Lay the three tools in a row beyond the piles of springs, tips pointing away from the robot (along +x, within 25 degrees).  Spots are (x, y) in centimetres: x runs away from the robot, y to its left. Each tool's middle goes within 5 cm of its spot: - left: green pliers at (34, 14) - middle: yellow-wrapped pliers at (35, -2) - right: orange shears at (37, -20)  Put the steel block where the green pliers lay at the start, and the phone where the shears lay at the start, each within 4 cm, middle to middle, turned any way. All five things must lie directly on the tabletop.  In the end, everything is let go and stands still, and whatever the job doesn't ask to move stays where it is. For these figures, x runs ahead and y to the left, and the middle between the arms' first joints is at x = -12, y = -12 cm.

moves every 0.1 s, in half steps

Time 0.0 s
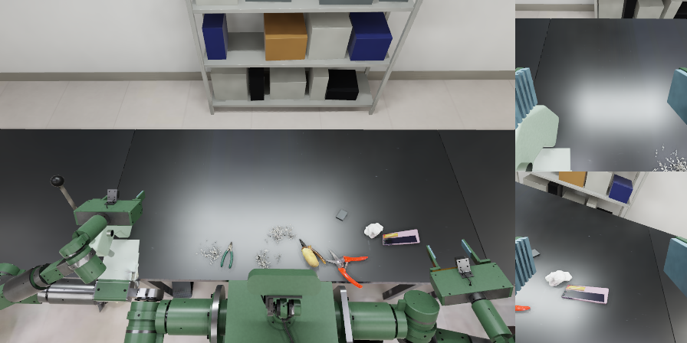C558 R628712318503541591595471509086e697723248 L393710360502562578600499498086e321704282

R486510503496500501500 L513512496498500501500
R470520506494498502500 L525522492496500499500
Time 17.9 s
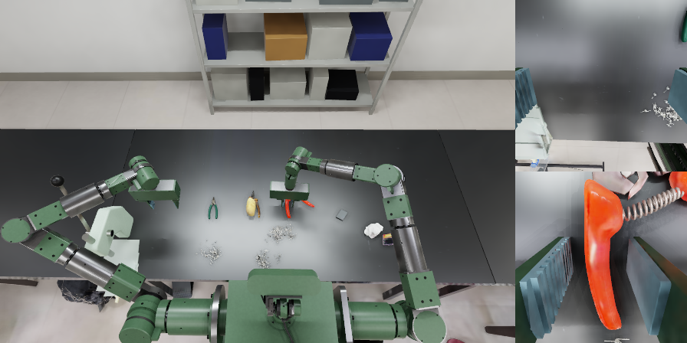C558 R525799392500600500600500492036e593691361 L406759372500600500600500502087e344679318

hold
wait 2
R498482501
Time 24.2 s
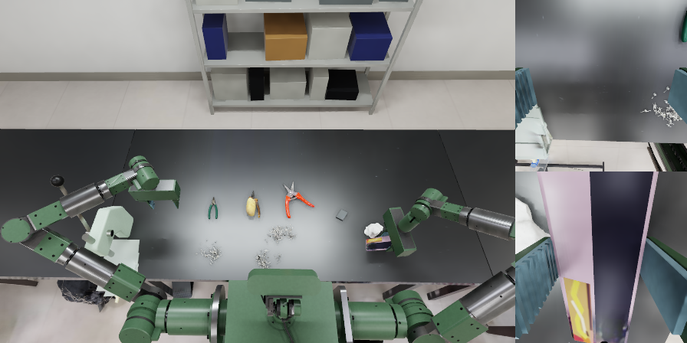C558 R617785343500600500510500400052e667660301 L406759372500600500600500502087e344679318

R385496448
R383496447
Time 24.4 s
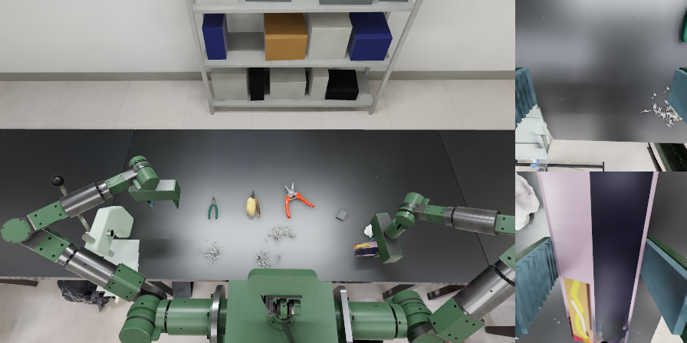C558 R601784336500600500509500400052e654654308 L406759372500600500600500502087e344679318

R385496446
R397518452
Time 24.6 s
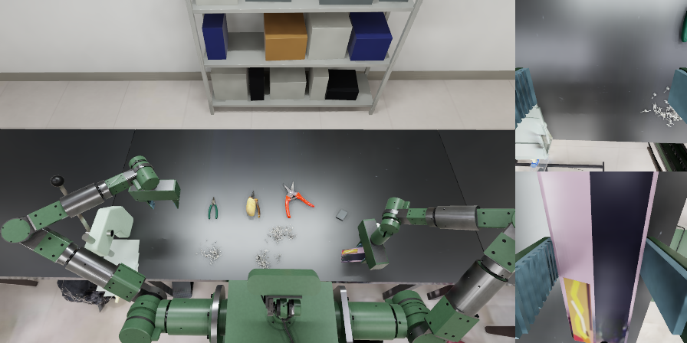C558 R588784331499600500509501400052e641649314 L406759372500600500600500502087e344679318

R410542458
R447554474e340478545
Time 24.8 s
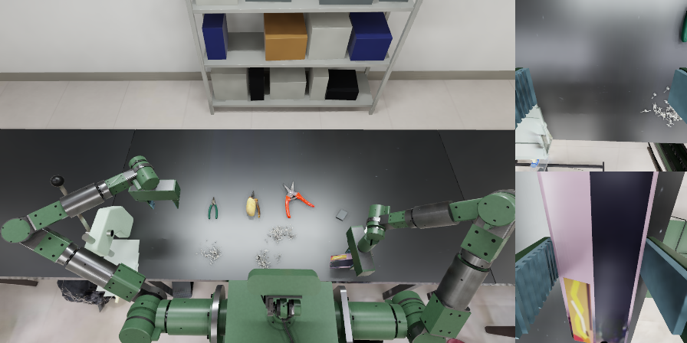C558 R580789327499600500510500400052e625647320 L406759372500600500600500502087e344679318

R481562487e351490535
R499550496
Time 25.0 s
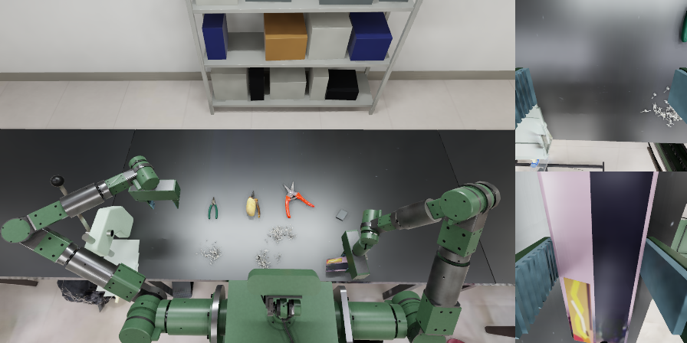C558 R578795326499600500510500401052e611646324 L406759372500600500600500502087e344679318

R501534496
R501524497e437502506
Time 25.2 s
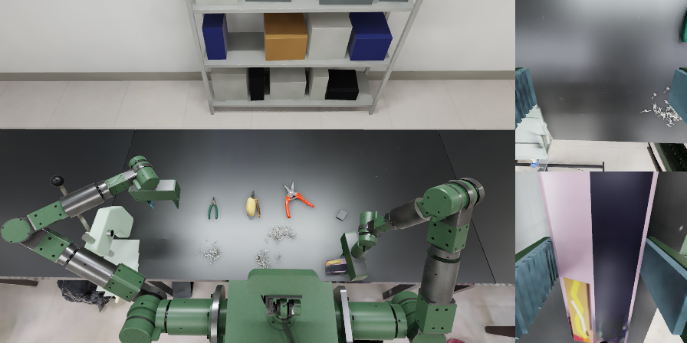C558 R578799326499600500511500401052e605647326 L406759372500600500600500502087e344679318

R500518500e439500501
R503508501500500500520
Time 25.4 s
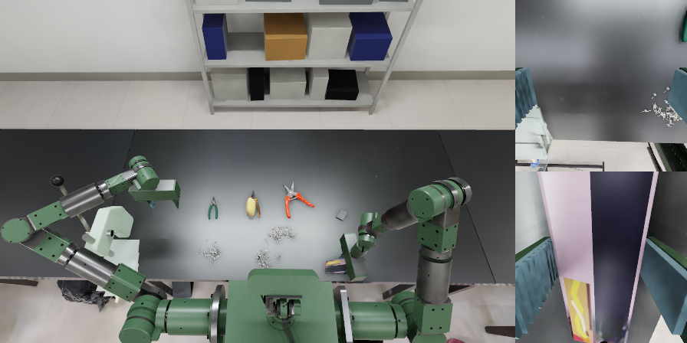C558 R578800326500600500511500401055e600647326 L406759372500600500600500502087e344679318

R500502500500500500520
R500500500500500500514e484496495
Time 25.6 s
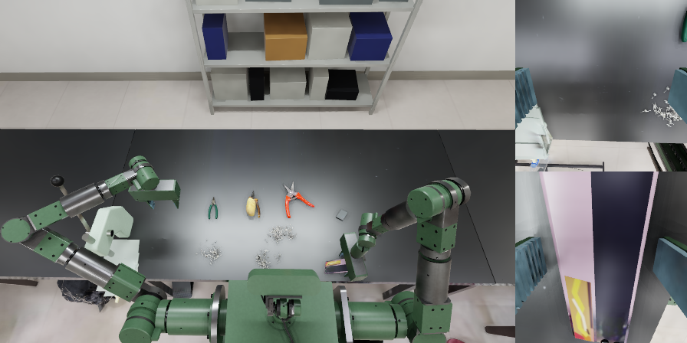C558 R578800326499600500511500401071e599647326 L406759372500600500600500502087e344679318

Re487496494
hold
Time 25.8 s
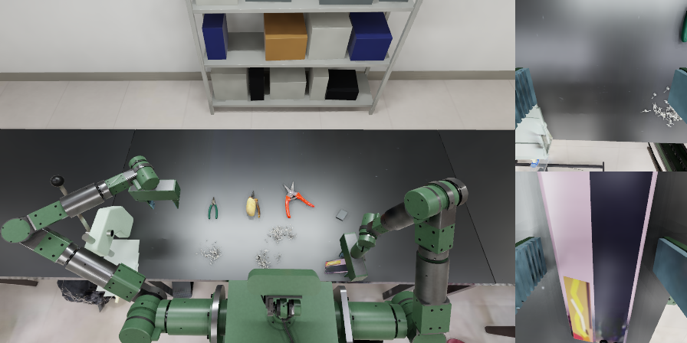C558 R578800326500600500511500401071e598646326 L406759372500600500600500502087e344679318

hold
hold
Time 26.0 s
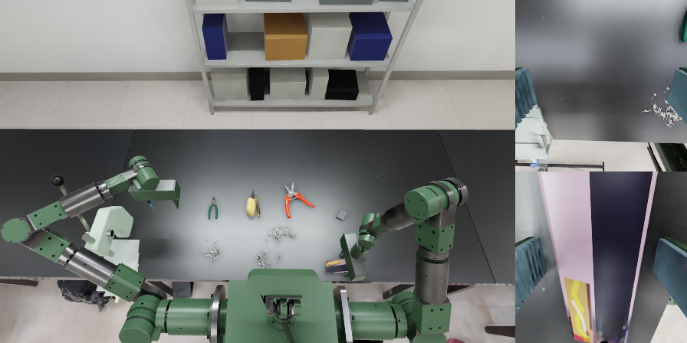C558 R578800326500600500511500401071e598646326 L406759372500600500600500502087e344679318

hold
R500484500
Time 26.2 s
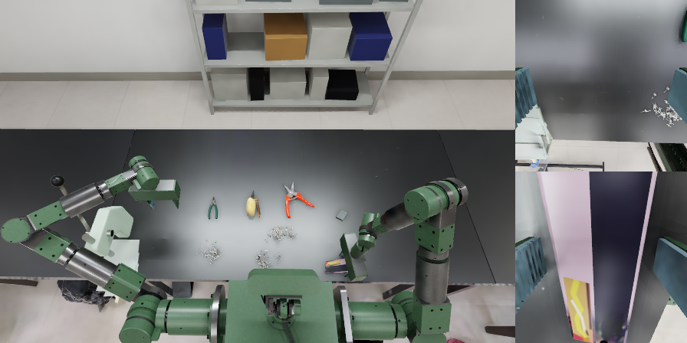C558 R578800326500600500511500401071e599646325 L406759372500600500600500502087e344679318

R500466500
R499440504500498500500e573468440
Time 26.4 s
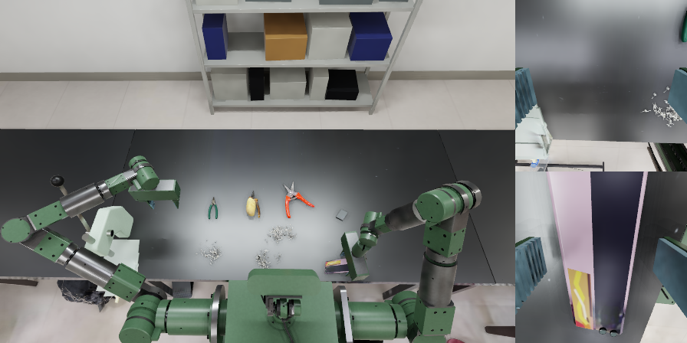C558 R579795326500600499512499401071e605644321 L406759372500600500600500502087e344679318

R499418509501496502500e596466421
R502420544500482506494
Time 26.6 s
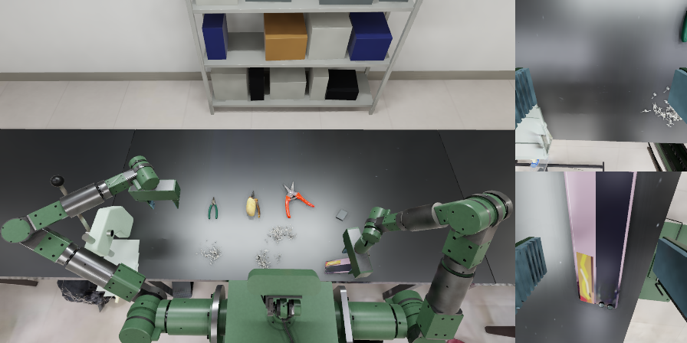C558 R579786328500600499517499401070e616641314 L406759372500600500600500502087e344679318

R505430578499466509494
R504460600498462511491
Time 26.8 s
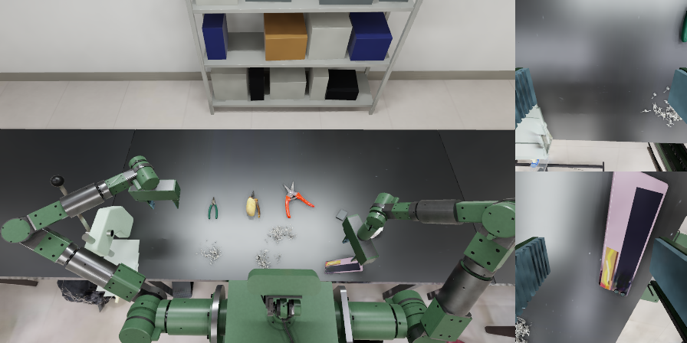C558 R579780338496600499531500405064e630644314 L406759372500600500600500502087e344679318

R509488607498458511493
R510500606495454510492
